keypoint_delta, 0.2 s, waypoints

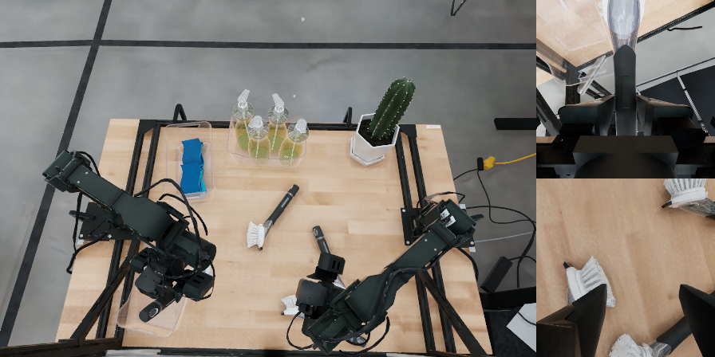R 108 868 82, -41 86 30, 28 -19 94, 48. L -212 807 61, -9 79 -61, 90 -20 -39, 27. Camera 1039, 1 92 40, 100 -1 0

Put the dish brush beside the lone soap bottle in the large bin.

R504513480525512480530521480 L460498451446518532494500512
